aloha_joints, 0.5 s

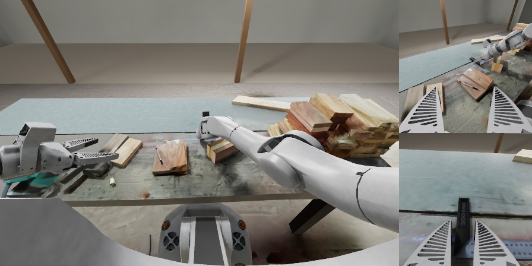R joints -44 6 -40 -41 43 -29 -29, 490 2 25, 69 5 -72, 7 -100 0, 49. L joints 140 45 -51 -125 -41 27 -44, 164 360 252, 69 -49 -53, -57 -82 0, 116. Base. Camera -223 25 668, 75 0 -67, 0 -100 0
[2.446, 0.777, -0.889, -2.174, -0.723, 0.475, -0.772, 0.97, -0.760, 0.098, -0.694, -0.708, 0.748, -0.505, -0.511, 0.41, 0.000, 0.000, 0.000]

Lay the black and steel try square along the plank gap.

[2.446, 0.777, -0.889, -2.174, -0.723, 0.475, -0.772, 0.97, -1.001, -0.066, -0.652, -1.387, 0.791, -0.712, -0.769, 0.54, 0.000, 0.000, 0.000]
